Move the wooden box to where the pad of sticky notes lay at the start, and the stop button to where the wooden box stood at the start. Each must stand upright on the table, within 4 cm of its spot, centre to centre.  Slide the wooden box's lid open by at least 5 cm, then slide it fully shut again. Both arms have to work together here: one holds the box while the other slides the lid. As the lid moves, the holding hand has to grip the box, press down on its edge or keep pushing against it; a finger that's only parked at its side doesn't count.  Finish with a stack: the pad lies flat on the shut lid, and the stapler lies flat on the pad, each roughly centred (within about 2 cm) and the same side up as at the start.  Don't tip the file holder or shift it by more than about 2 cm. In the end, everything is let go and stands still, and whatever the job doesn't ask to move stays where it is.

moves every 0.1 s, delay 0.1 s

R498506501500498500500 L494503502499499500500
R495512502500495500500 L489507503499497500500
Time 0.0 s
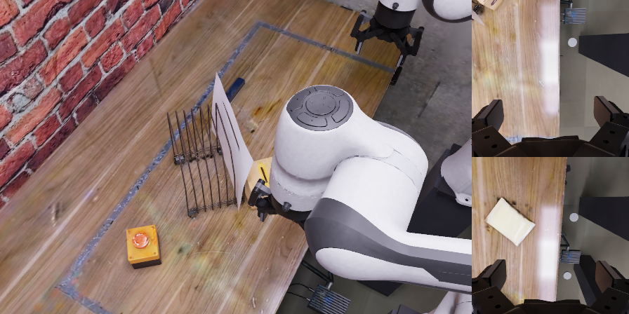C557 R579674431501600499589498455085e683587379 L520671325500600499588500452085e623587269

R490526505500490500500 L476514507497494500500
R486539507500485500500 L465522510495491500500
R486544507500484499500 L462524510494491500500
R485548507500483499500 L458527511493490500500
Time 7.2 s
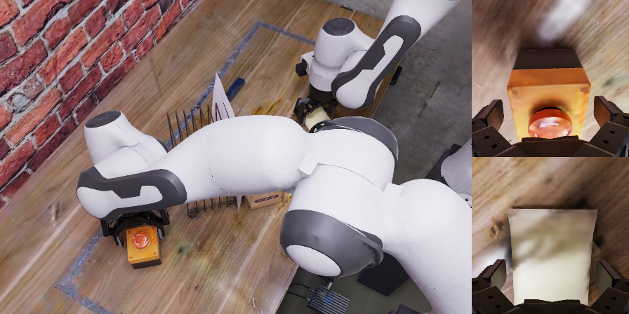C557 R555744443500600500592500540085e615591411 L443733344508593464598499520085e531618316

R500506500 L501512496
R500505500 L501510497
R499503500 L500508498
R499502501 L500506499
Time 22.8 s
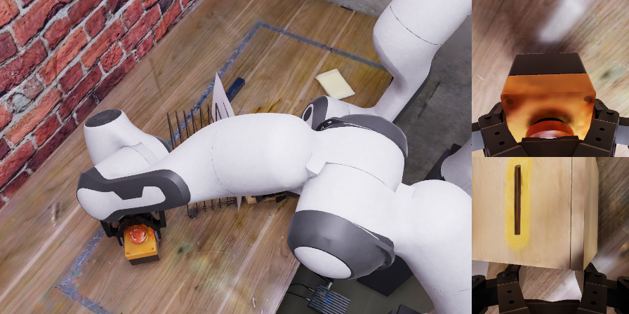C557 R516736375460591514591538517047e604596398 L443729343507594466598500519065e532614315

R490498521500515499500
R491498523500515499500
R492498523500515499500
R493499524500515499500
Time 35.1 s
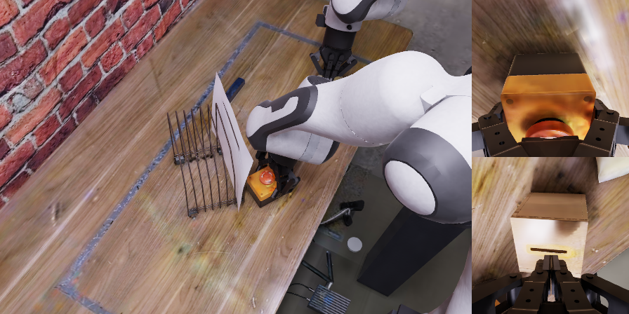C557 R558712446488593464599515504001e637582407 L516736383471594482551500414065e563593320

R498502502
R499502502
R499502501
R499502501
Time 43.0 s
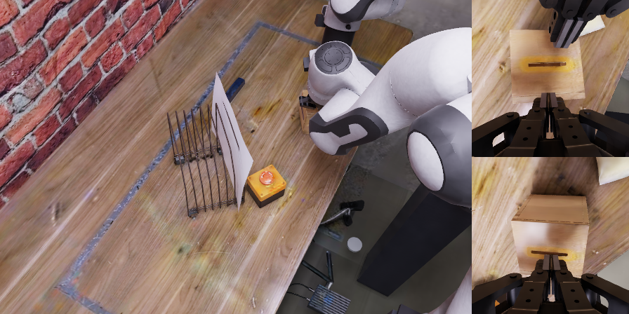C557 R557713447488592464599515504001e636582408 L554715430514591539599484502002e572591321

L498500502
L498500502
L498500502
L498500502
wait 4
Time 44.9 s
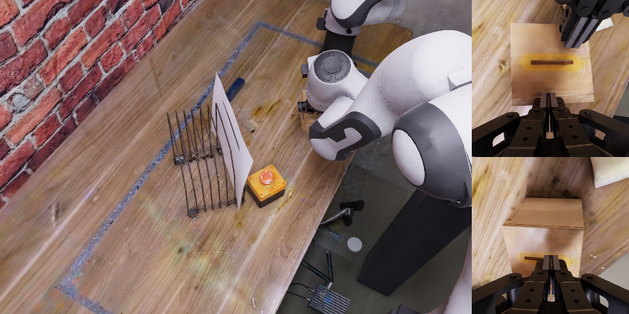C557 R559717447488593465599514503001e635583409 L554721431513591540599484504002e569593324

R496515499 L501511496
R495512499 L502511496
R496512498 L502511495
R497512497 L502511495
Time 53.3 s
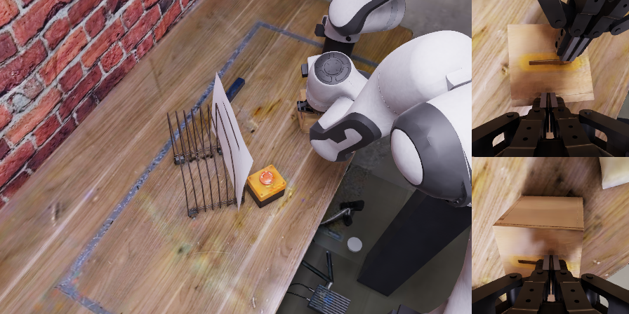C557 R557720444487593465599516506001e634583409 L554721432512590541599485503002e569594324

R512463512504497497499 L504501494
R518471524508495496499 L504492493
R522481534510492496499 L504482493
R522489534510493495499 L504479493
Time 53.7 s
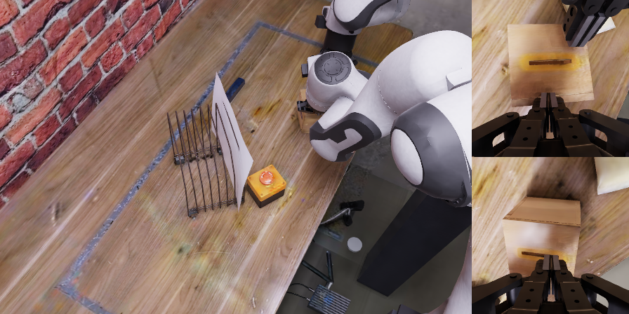C557 R560714449490595472598515514001e637582406 L554721432512590541599485503002e569593324

R522493537511492496540 L502470482498504499540
R521495539512491497540 L499461471498506501540
R520495540512490497540 L497457463498507502540
R520499540512490497540 L496460452498508504540
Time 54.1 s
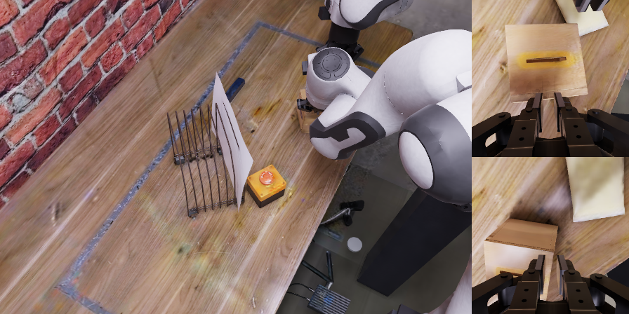C557 R565714459495598481597510524021e638582407 L553716428514591540599485499021e572590320

R520502540512489497540 L497465445497510505540
R520506540512489497540 L498470440497511505540
R517506532510492498540 L499476449497509504540
R515515526508494498539 L499477449497509505540
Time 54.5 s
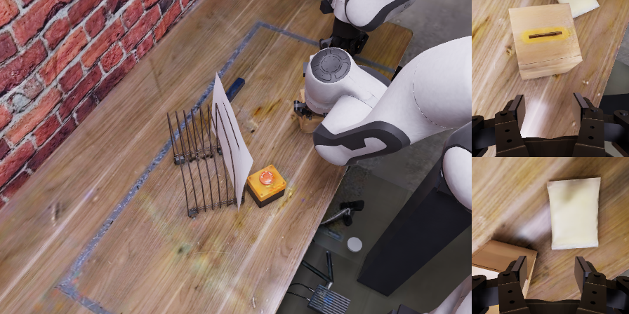C557 R569716469498600492594505534054e638582409 L551710416514592537599488491054e579585310

R513524523507494498530 L498477449497509505531
R513532522506494498522 L497476445497510505523
R512528519505496498513 L497478453498508504515
R510529515503498498505 L494477451498508504506
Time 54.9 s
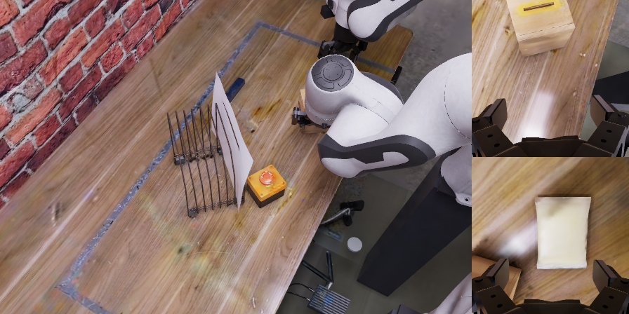C557 R572725473499600498592502539085e634584414 L549706403513593534598493481085e588582302

R507529512502499498500 L493477449498509505500
R505531510 L491477445498511505500
R504525509 L494479454498508504500
R504519509 L493478453498509504500
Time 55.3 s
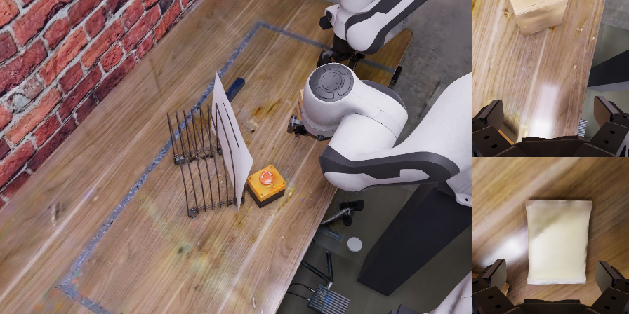C557 R573734474499600498592502540084e629587419 L545702392513594531596496473085e595580295

R504513510 L491478452498509504500
R503509511 L488477447497511505500
R502505511 L490480454497509505500
R502501511 L489480454497509505500
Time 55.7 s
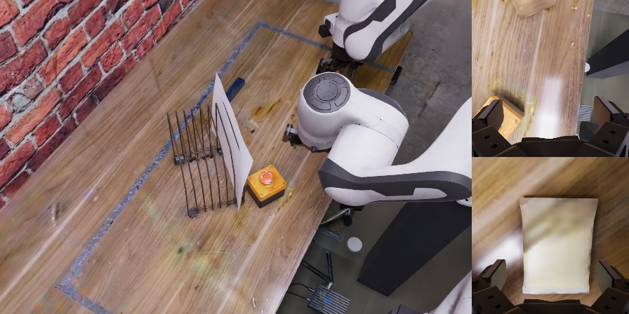C557 R573738473499600498591501540084e627589422 L541699382512595530594499465085e600580289

R501499511 L488480453497510505500
R501497511 L485479449497511505500
R501496511 L488482456497509504500
R501496511 L489482458497508504500
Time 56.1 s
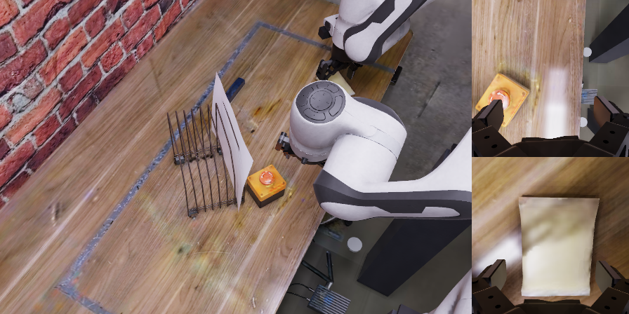C557 R573739473499600498591501540084e626589422 L535695372511596528590502457085e605580285

R501496511 L491484461497508504500
R501496511 L492485463497507504500
R501496511 L494486466497506503500
R501497510 L496487469498505502500
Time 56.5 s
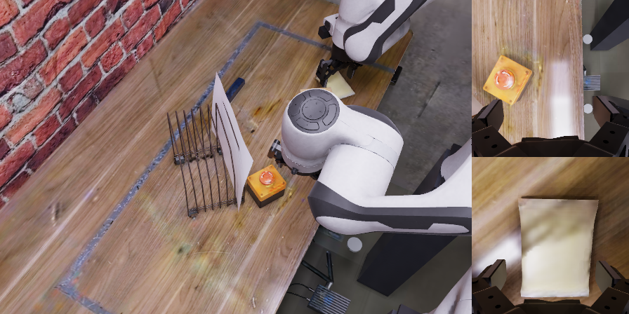C557 R573738475499600499591501541084e626589423 L531692365509596526587505451085e608581282

R501498506 L498488473498505502500
R501499502 L499489476498504502500
L500490478497504502500
L501491479497503501500
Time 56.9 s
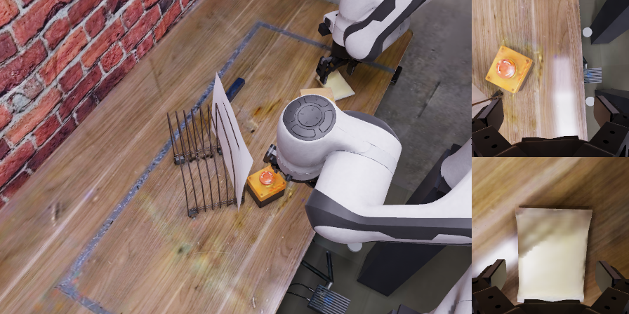C557 R573738476499600500591501541084e627589423 L528691360508597525585506447085e610582280

L501491479498503501500
L501491479498503501500
L502491481498502501500
L504492483
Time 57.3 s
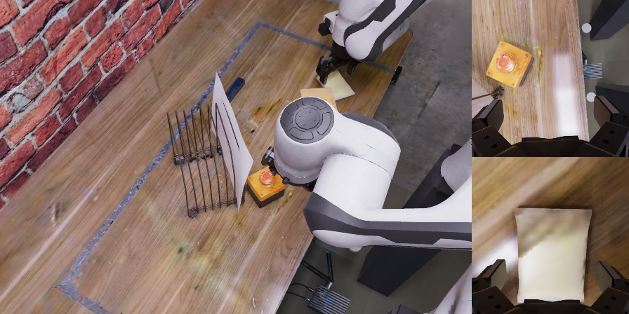C557 R573738476499600500591500541084e627589423 L527690358508597524584507446085e610582280

L505493485
L505493486
L505494487
L505494487
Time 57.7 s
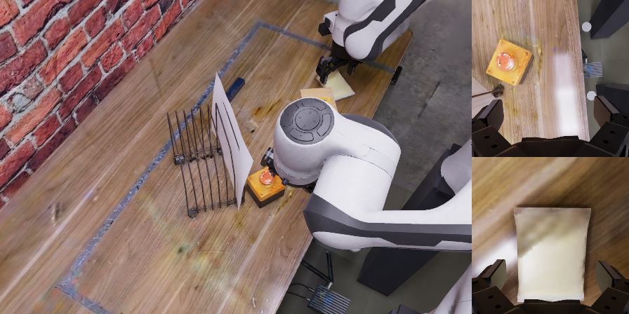C557 R573738476500600500592500540084e627589423 L527690358508597524584507446085e611582279

L505494487
L505494487
L505494487
L504494489
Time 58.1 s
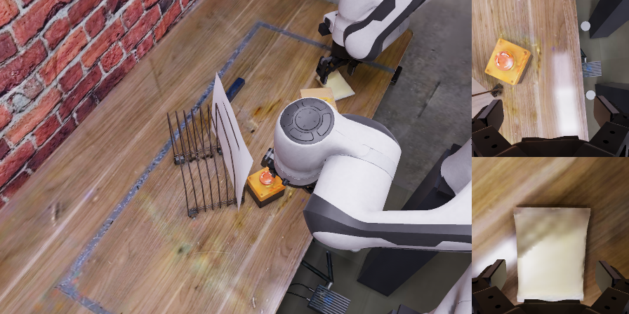C557 R573738476500600500592500540084e627589423 L528689357508597523583506445085e612582279

L503495492
L502497495
L501499498
hold
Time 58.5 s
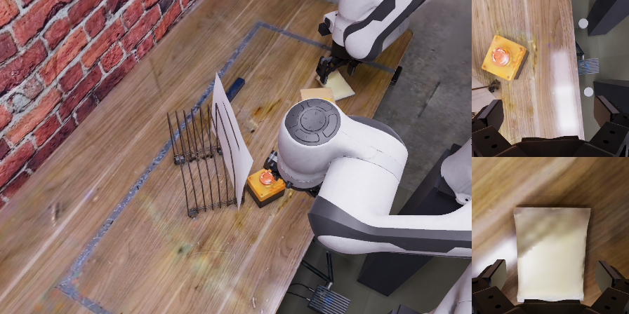C557 R573738476500600500592500540084e627589423 L529688354507597523583507445085e615583277

L500502501
L499502502
L499502502
L499502502
L499502502
L499502502
L499501502
L499501502
R500504501 L499501502
R500508501 L499501502
R500512501 L499501502
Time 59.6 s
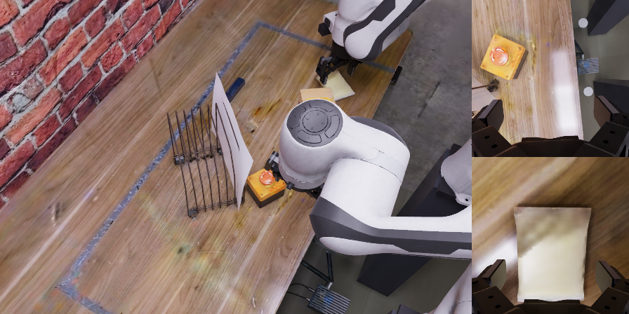C557 R574738476500600499592500540084e626589423 L529688354507597523583506445085e615583277

R499514502 L499501502
R498512503 L499501503
R497512504 L499500503
R497512504 L498500503
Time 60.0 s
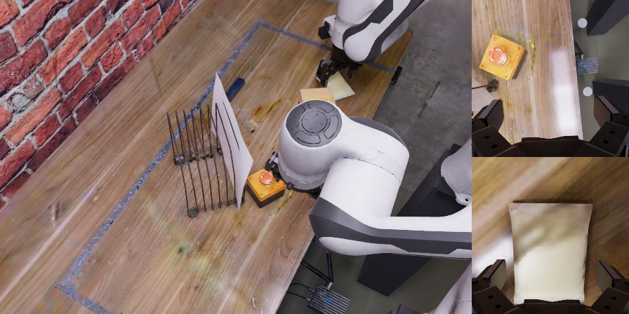C557 R574741475502600498592499540084e625591425 L529688354508597522583506445085e615583277

R497511504 L498499503
R497512504 L498499503
R497512505 L498498503
R497510505 L498498503
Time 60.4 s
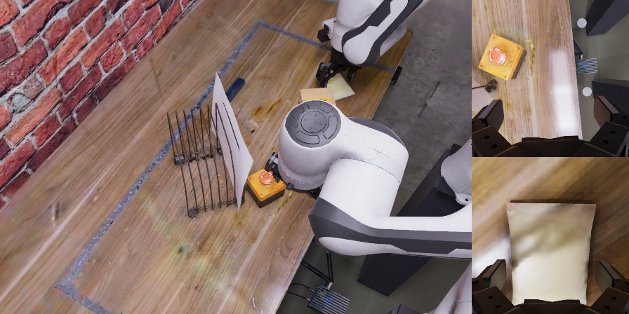C557 R574744475502600498592499540084e624592426 L529689354508597522583506445085e615583277

R497507505 L498498503
R497505505 L498498503
R497503505 L498498503
R497502504502500502500 L498498503
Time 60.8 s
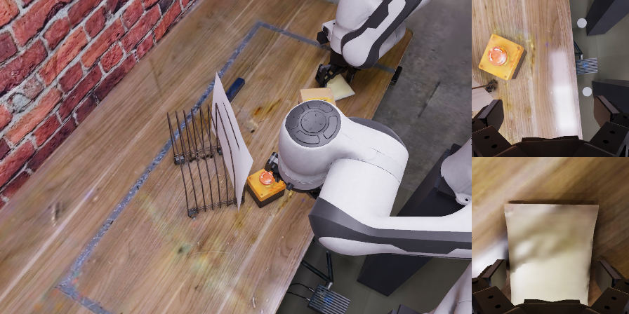C557 R574745475502600498592499540084e623593427 L529688354508597522583506445085e615583277

R497502504 L498499502
R497502504 L499500502
R497502504
R497502504
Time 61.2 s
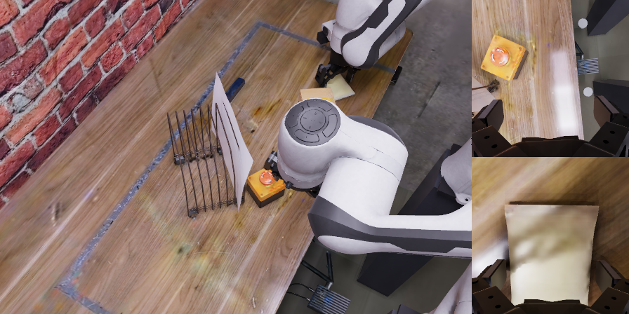C557 R574745476501600498592500540084e623593427 L528688354508597523583506445085e615583277

R498503503
R500502502
R500502501
hold
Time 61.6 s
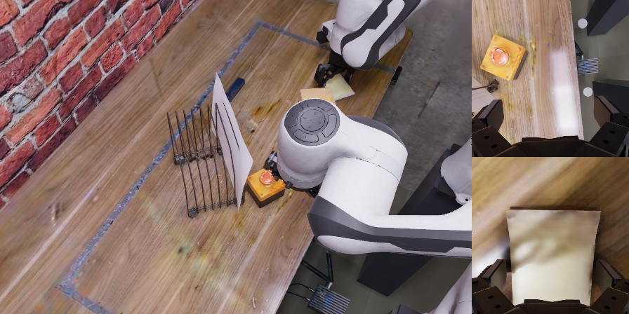C557 R573746476500600499592500540084e622593428 L528688354508597523583506445085e614583278

hold
hold
R500500500501500500460
R501500500501500500460
R501500500500500500460
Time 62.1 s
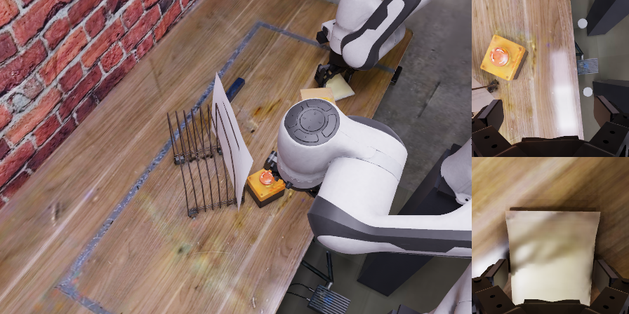C557 R573745477500600500591500540078e622593428 L528688354508597523583506445085e614583278

R501501499500501500460
R501501499500501500460
R501501499500501500460
R501501499
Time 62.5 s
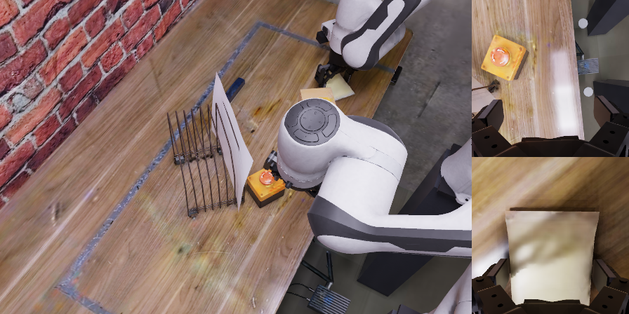C557 R573745477500600500592500540078e622593428 L528688355508597523583506445085e614583278

R501501499
R501501499
R501501499
R501493499
R501486499
R501465499
R501444499
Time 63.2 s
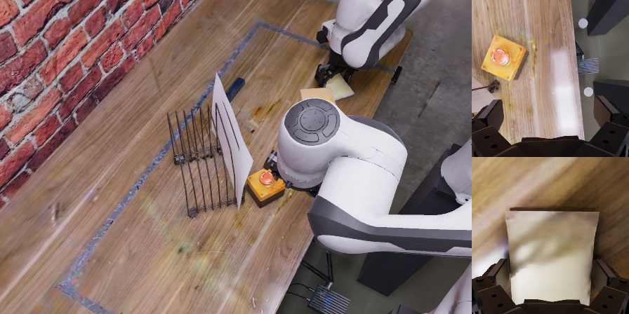C557 R573744477500600500592500540078e625591425 L528688355508597523583506445085e614583278

R502423498
R503409496
R504427493
R497437477499505500490
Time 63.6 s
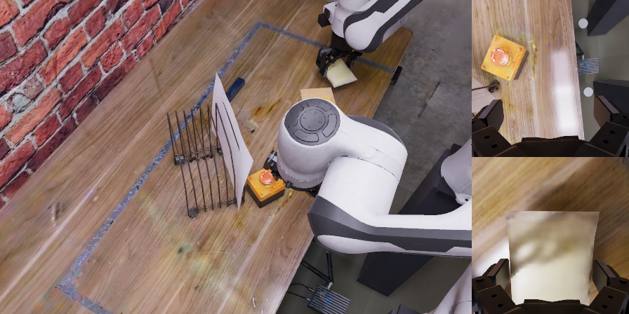C557 R572726479500600501592500539078e631586418 L528688355508597523583506445085e614583278

R490448460498509500490
R484465448497513499490
R481477442497514499490
R482486442498514499490
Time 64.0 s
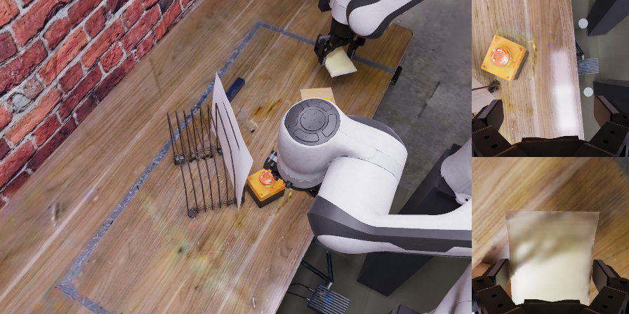C557 R565715468499600501596500527078e637582408 L528688355508597523583506445085e614583278

R490491456498511499490
R491492459498511499490
R490492459498513500490
R487491456498514500490
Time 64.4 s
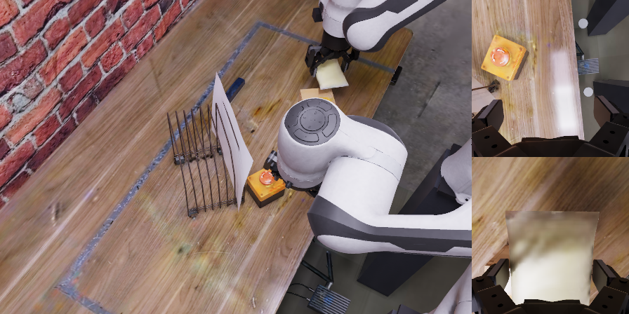C557 R560715458500600501599500517078e637582405 L528688355508597523583506445085e614583278

R490491461499511500490
R492495465499509499490
R495499471499508499490
R497502475499507500490
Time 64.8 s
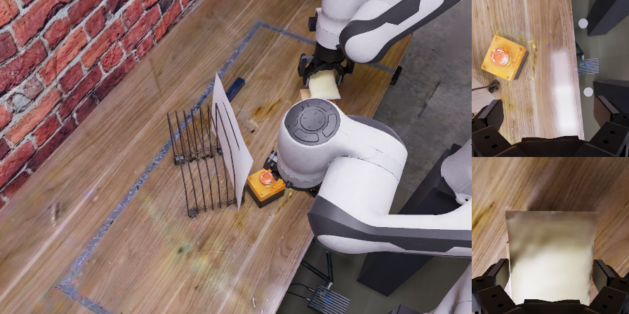C557 R555716449500600500600500506078e636582403 L528688355508597523583506445085e614583278

R497504478499506500490
R498503484499504500490
R499505489
R500507492
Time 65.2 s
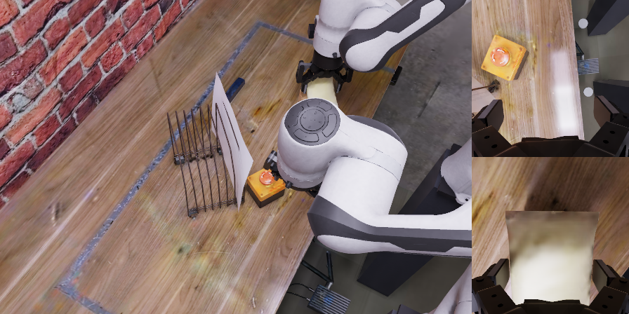C557 R554717445500600500600500501078e636582403 L528688355508597523583506445085e614583278

R500508494
R501508494
R501508495
R501508495
